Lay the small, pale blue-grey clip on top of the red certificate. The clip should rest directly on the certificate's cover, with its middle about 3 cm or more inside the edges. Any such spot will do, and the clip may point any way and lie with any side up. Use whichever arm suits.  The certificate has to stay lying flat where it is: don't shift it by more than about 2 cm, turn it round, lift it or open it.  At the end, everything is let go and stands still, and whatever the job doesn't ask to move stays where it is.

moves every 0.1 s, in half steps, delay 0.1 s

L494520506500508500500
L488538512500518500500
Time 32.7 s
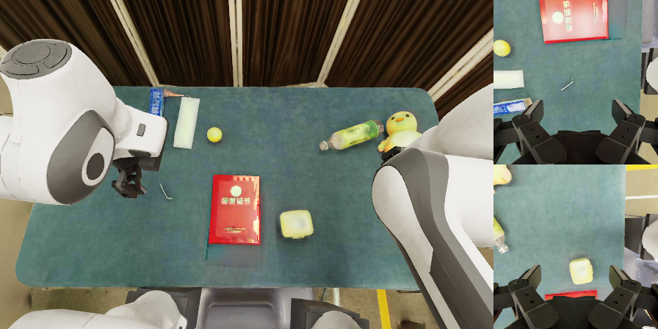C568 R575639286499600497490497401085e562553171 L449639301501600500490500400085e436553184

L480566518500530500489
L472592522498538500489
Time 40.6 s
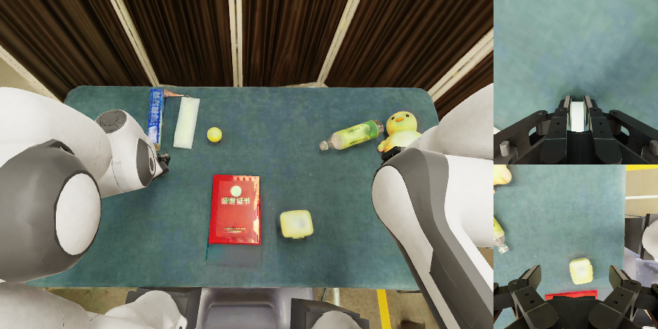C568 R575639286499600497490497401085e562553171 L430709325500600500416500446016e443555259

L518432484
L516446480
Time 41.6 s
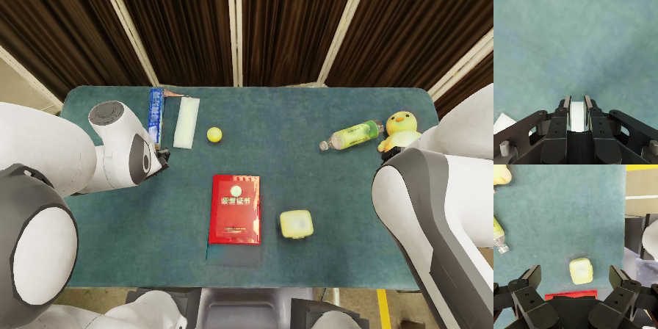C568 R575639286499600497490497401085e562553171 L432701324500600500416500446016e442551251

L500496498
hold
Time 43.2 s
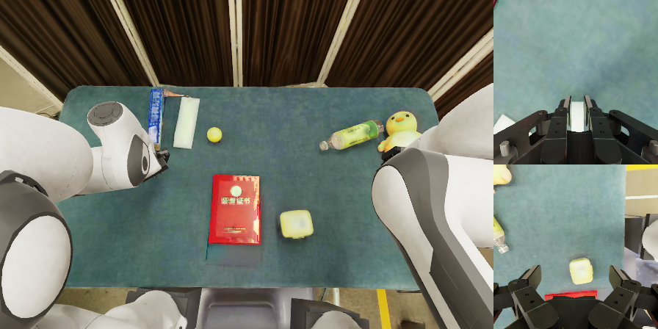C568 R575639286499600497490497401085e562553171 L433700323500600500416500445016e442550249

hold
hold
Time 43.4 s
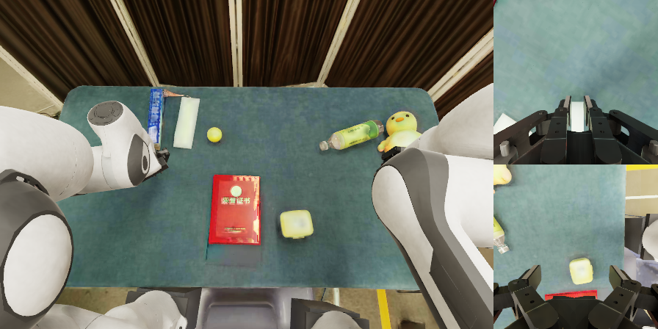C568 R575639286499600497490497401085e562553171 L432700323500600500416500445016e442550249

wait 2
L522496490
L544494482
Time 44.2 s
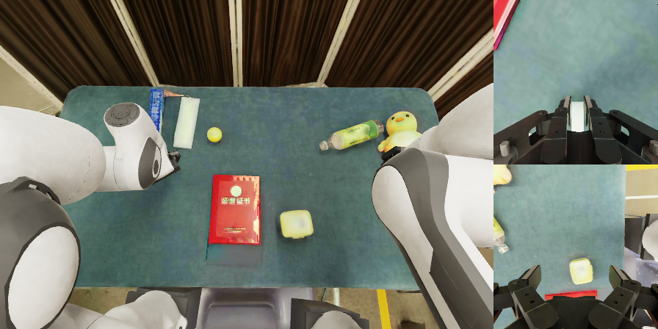C568 R575639286499600497490497401085e562553171 L440700322499600499416499446016e444550249

L590482445
L586482445
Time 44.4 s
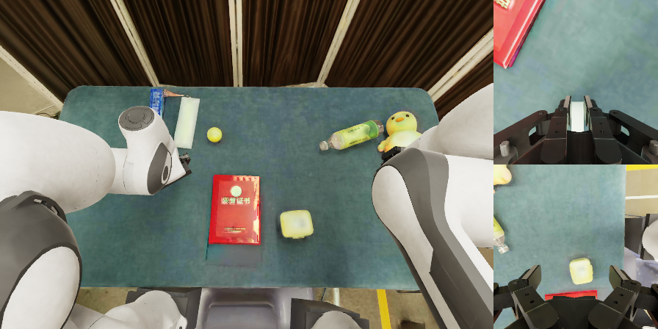C568 R575639286499600497490497401085e562553171 L449700319499600498416498446016e445549247

L586484447
L586486447
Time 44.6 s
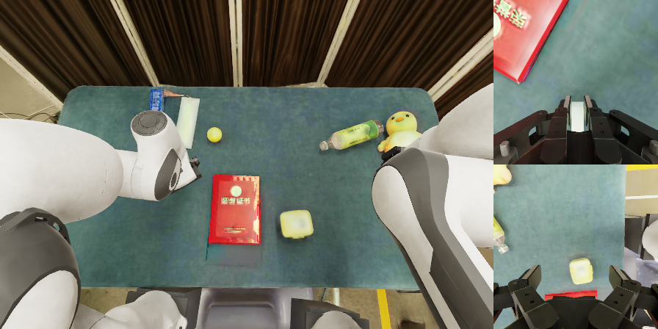C568 R575639286499600497490497401085e562553171 L456700316499600498416498446016e446549245

L584488449
L584490449
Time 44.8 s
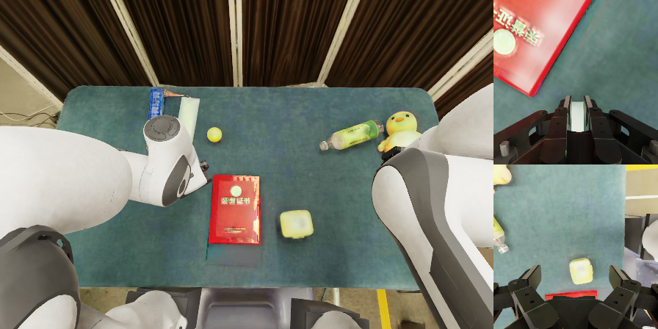C568 R575639286499600497490497401085e562553171 L462699313499600498416498446016e447548243

L584492449
L584494451
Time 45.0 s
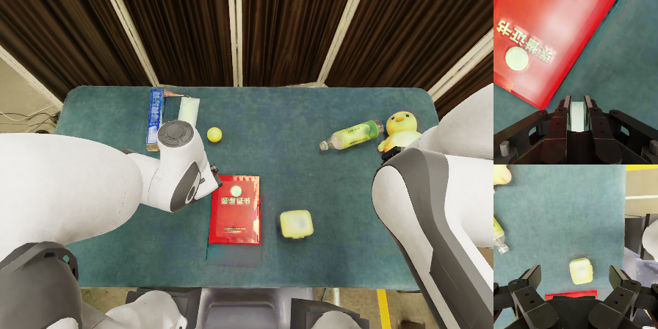C568 R575639286499600497490497401085e562553171 L470699310499600498416499446016e449548242

L582498451
L582500453
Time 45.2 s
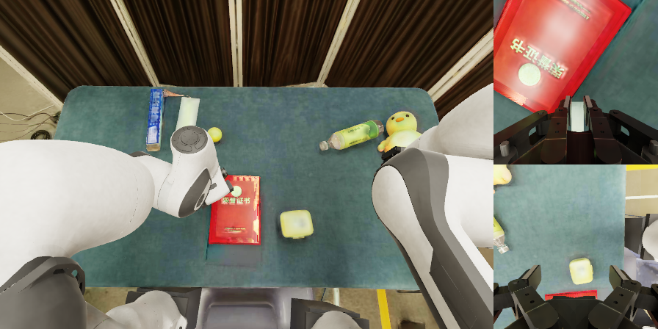C568 R575639286499600497490497401085e562553171 L477699307499600499416499446016e450548241

L578504455
L552504466
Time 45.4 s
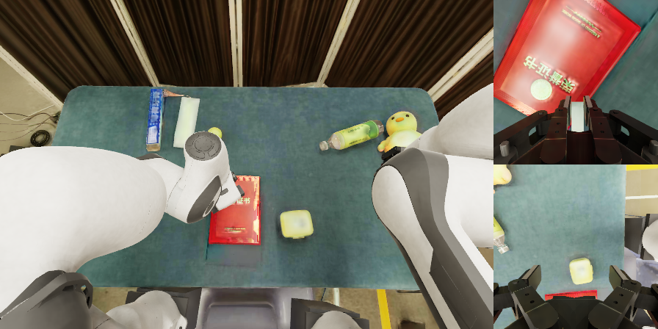C568 R575639286499600497490497401085e562553171 L484699303500600499416499446016e452548240

L544512470
L534518476
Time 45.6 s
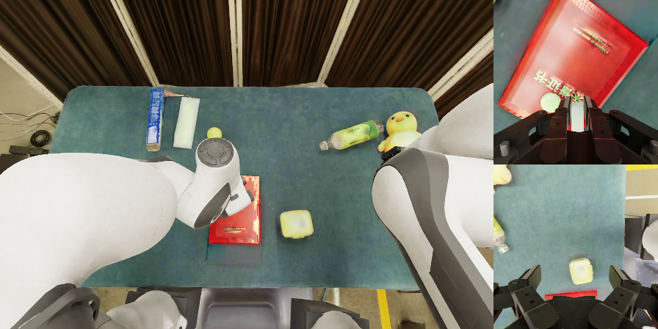C568 R575639286499600497490497401085e562553171 L489699301500600499416499446016e453548240

L534520480
L532520482
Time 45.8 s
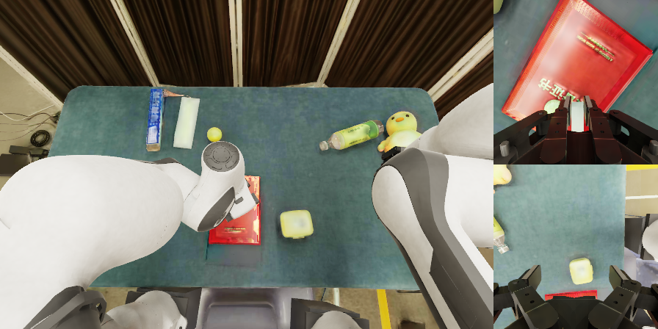C568 R575639286499600497490497401085e562553171 L491700300500600499416499446016e454548240

L524516488
L516516494
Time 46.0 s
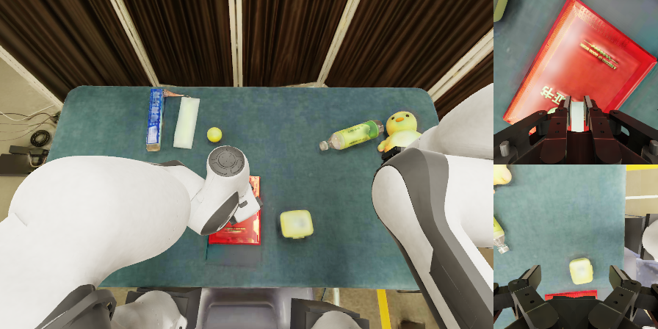C568 R575639286499600497490497401085e562553171 L494702297500600499416499446016e456549241

L512518498
L510520500
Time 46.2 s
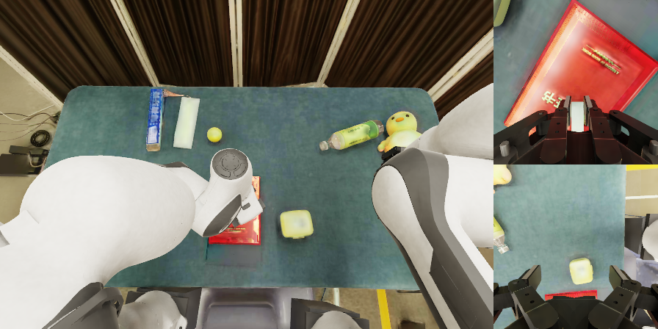C568 R575639286499600497490497401085e562553171 L496703297500600499416499446016e457549242

L510520500
L510518500
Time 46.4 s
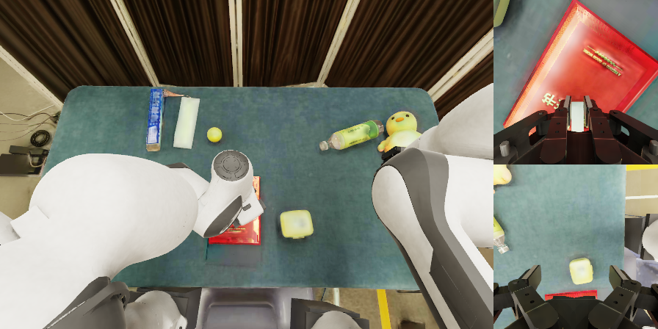C568 R575639286499600497490497401085e562553171 L496704297500600499416499446016e458550243

L508518502
L506518502
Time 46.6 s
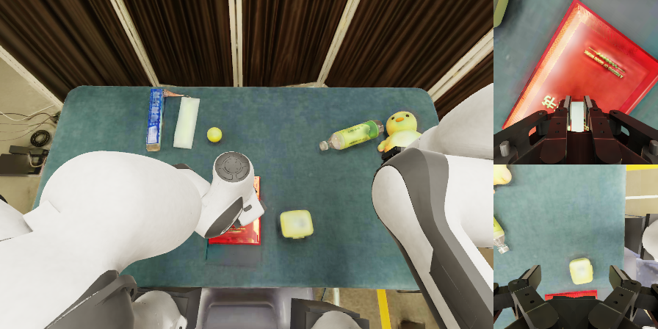C568 R575639286499600497490497401085e562553171 L497705296500600499416499446016e458550244

L504514502
L502510502
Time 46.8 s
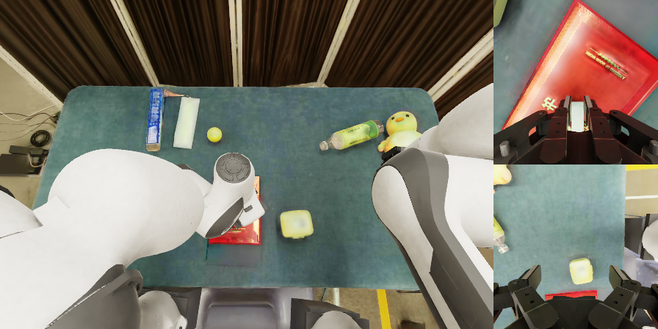C568 R575639286499600497490497401085e562553171 L497707296500600499416499446016e459551245

L502506502
L502502504
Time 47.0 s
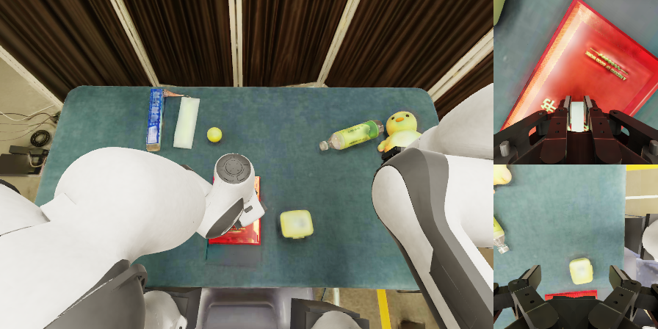C568 R575639286499600497490497401085e562553171 L497707296500600499416499446016e460551246

L502502504
hold
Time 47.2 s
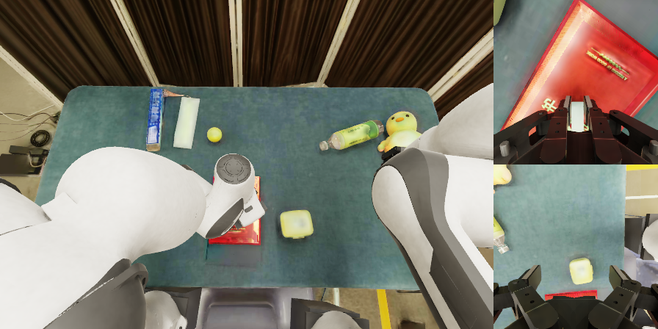C568 R575639286499600497490497401085e562553171 L497707296500600500416500446016e460551246

hold
L500502502500500500523
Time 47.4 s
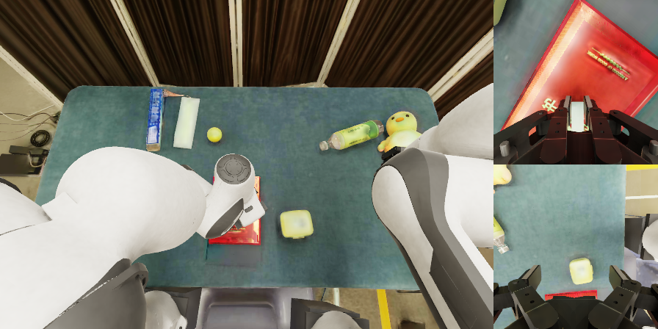C568 R575639286499600497490497401085e562553171 L497707297500600500416500445016e460551246

L500502502500500500523
L500502500500500500523
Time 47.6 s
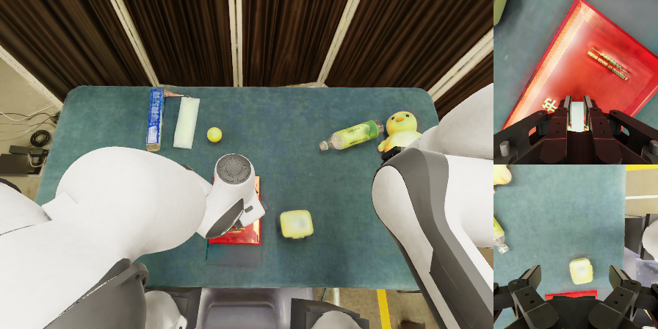C568 R575639286499600497490497401085e562553171 L497707297500600500416500445020e460552246

L500500500500500500515
L498498500500500500506
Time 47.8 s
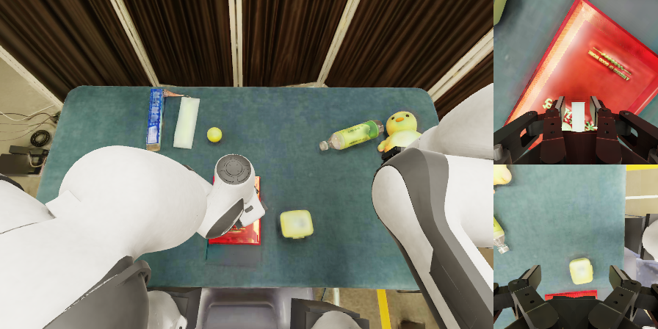C568 R575639286499600497490497401085e562553171 L497708297500600500416500445035e460552247

L498496500
L498496500
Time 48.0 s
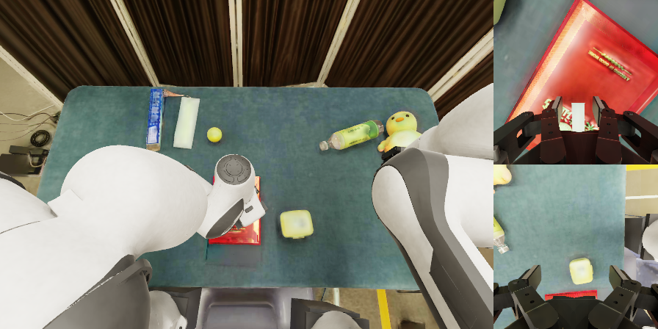C568 R575639286499600497490497401085e562553171 L497708297500600500416500445038e460552247

L498496500
L498496500
L498496500
L498496500
L498496500
L498474500500500500517
L498454500500500500517
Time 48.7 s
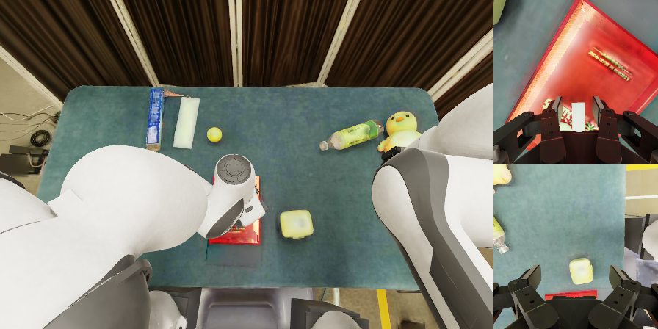C568 R575639286499600497490497401085e562553171 L497708297500600500416500445039e460552247

L498410498500500500532
L496372494498500502523
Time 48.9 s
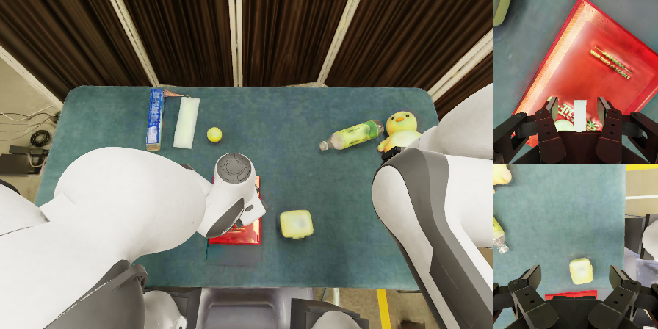C568 R575639286499600497490497401085e562553171 L498706297500600500416500445054e459551245

L494356492498500500527
L494354490500500500518
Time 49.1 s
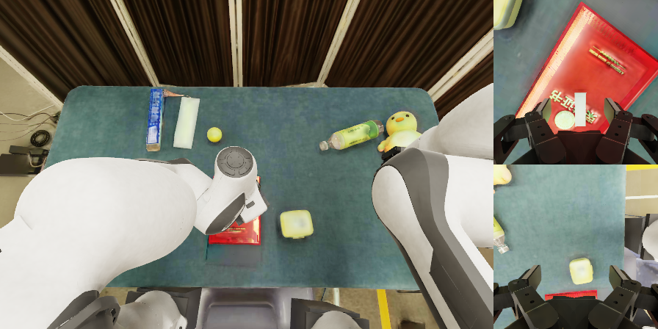C568 R575639286499600497490497401085e562553171 L498698298499600500416500445071e455548239

L494396486500500498510
L494442484
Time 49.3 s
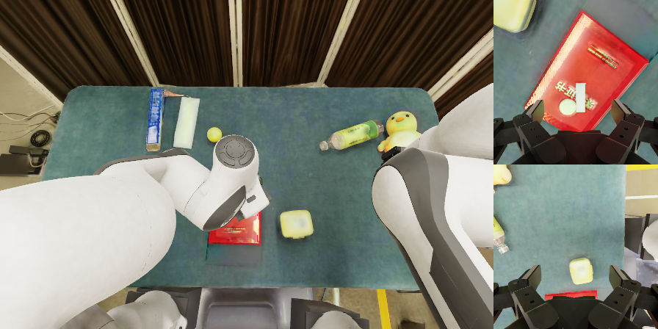C568 R575639286499600497490497401085e562553171 L498687299500600501416500445084e449546230

L494480480
L492502478494500500500
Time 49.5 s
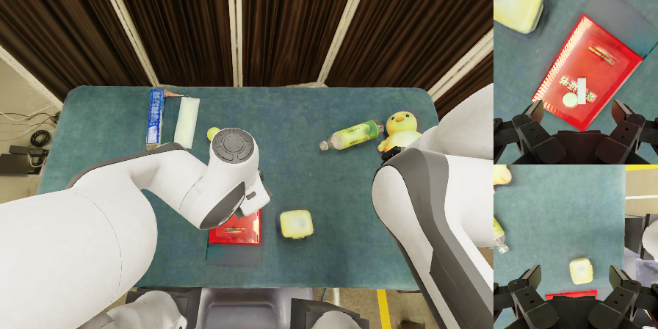C568 R575639286499600497490497401085e562553171 L498682299500600503416502445085e445545225

L494508478494500502500
L494508480494500500500
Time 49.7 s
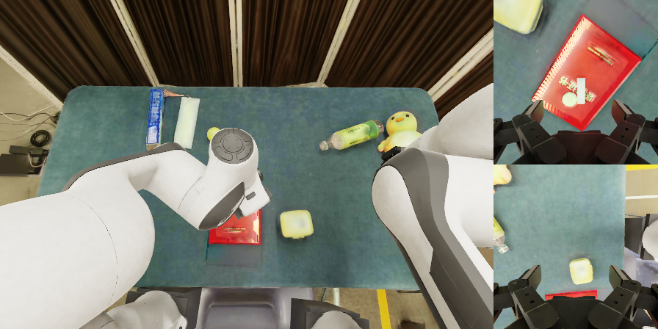C568 R575639286499600497490497401085e562553171 L498682299500600502416501445085e445545225

L498504486
L500502490
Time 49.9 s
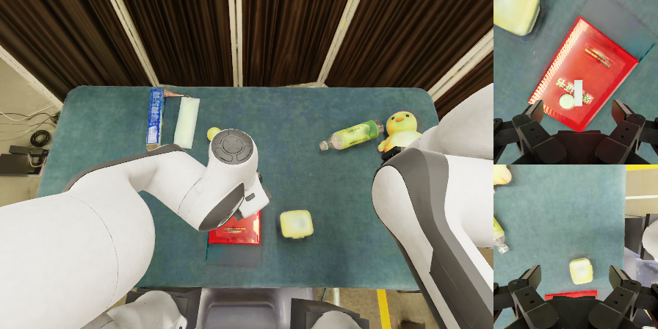C568 R575639286499600497490497401085e562553171 L497682298500600501417500445085e445545225

L500498496
hold
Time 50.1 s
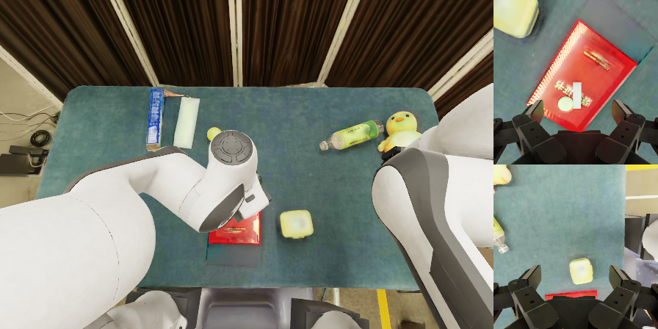C568 R575639286499600497490497401085e562553171 L497683297500600500417500445085e445545224

L498496502
L498496502
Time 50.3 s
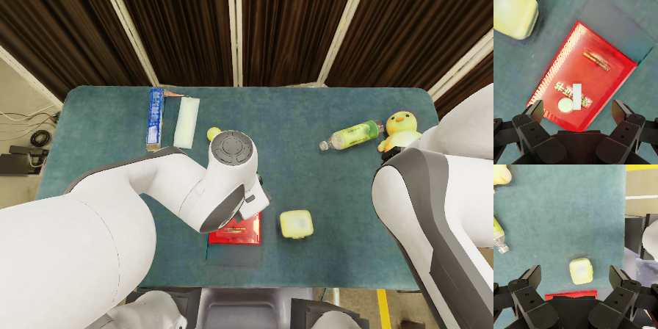C568 R575639286499600497490497401085e562553171 L498683296500600500417500445085e445545224

L498496502
hold
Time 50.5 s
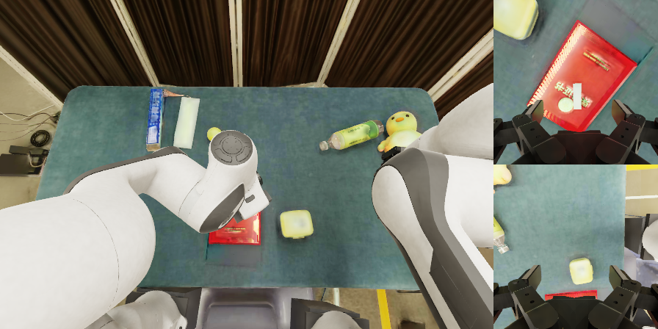C568 R575639286499600497490497401085e562553171 L498683296500600500416500445085e445545224

hold
hold
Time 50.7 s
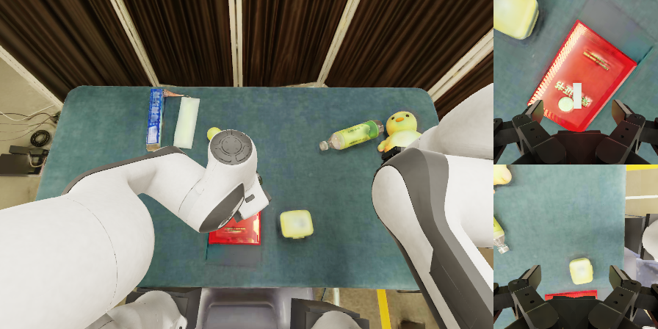C568 R575639286499600497490497401085e562553171 L497682297500600500416500445085e445545224

hold
hold
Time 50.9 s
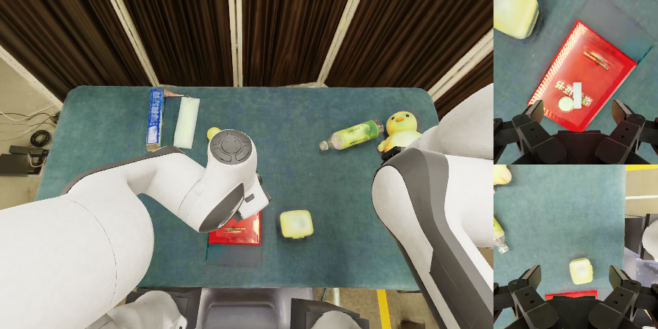C568 R575639286499600497490497401085e562553171 L497682297500600500416500445085e445545224

hold
hold
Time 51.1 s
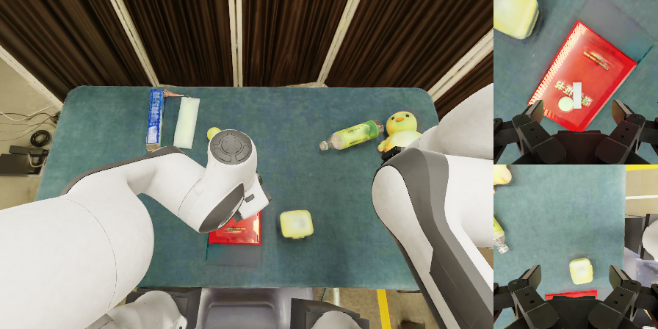C568 R575639286499600497490497401085e562553171 L497682297500600500416500445085e445545224

hold
hold
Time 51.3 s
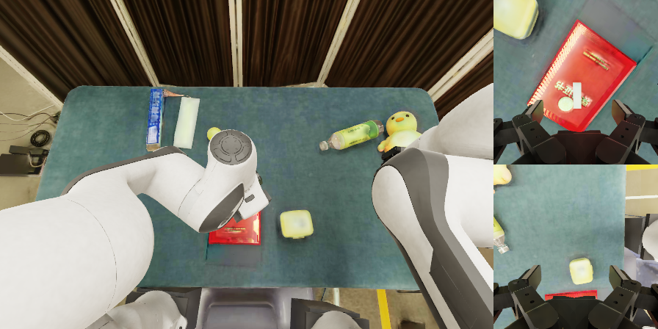C568 R575639286499600497490497401085e562553171 L497682297500600500416500445085e445545224

hold
hold
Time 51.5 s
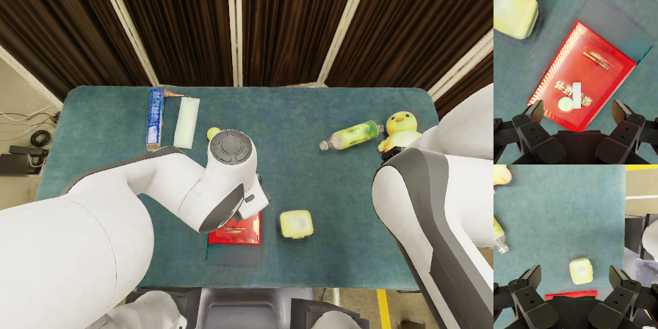C568 R575639286499600497490497401085e562553171 L497682297500600500416500445085e445545224

hold
hold
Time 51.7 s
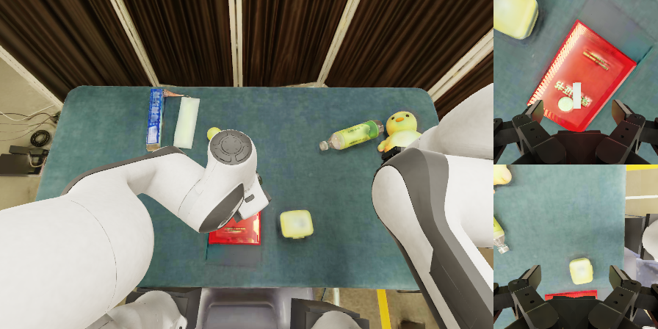C568 R575639286499600497490497401085e562553171 L497682297500600500416500445085e445545224

hold
hold
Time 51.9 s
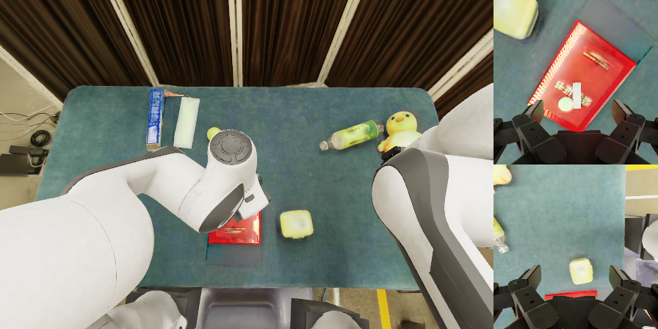C568 R575639286499600497490497401085e562553171 L497682297500600500416500445085e445545224

done
